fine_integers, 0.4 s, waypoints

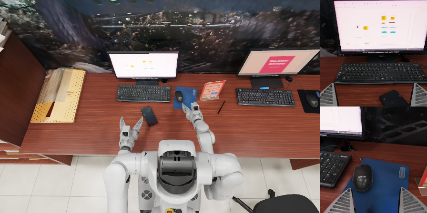R 511 -133 110, 83 13 -55, 16 -99 1, 76. L 344 254 219, 93 -1 -36, -1 -100 -1, 119. Camera -140 40 1302, 47 3 -88, 2 -100 -2
51079,-13309,11001,-26951,-2318,-14585,7604,34406,25406,21873,-25835,267,-17814,11912

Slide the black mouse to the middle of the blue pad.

60193,-7981,5195,-27200,-3055,-13471,7826,34406,25406,21873,-25835,267,-17814,11912
